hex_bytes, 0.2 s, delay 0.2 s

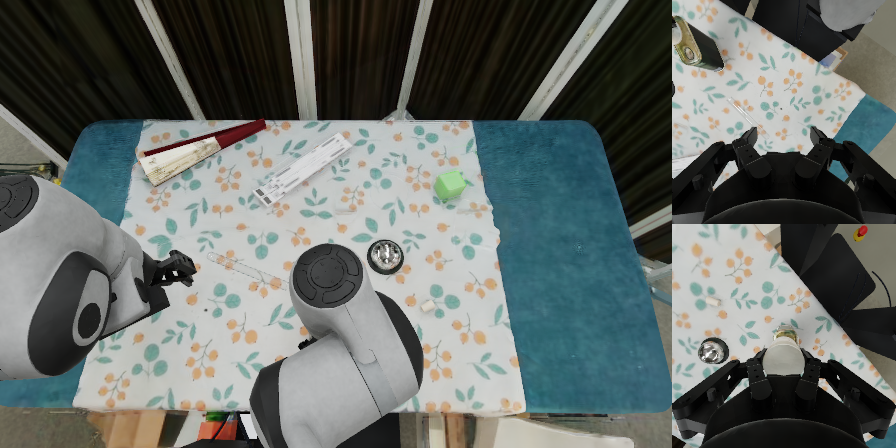R 1 673 94, 3 100 -2, -70 1 -71, 49. L -287 606 142, 0 100 0, -88 0 -48, 82. Camera 818, 0 92 40, 100 0 0

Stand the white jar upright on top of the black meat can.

800800800800800800E4D80080080080080080007E
